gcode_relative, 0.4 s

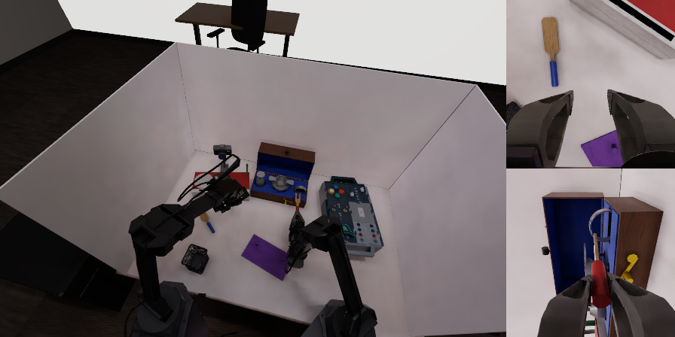R 412 -158 99, 99 -8 -8, -8 1 -100, 13. L 391 150 141, 16 19 -97, 61 -79 -6, 39. Camera -66 26 987, 63 3 -78, 9 -100 3

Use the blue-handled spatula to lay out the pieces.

T1 G91 G1 X1.1 Y-1.6 Z-0.6 A-0.2 B0.1 C-0.6 S0.0
T2 G91 G1 X-14.4 Y43.0 Z-16.0 A1.4 B-6.6 C1.8 S38.4
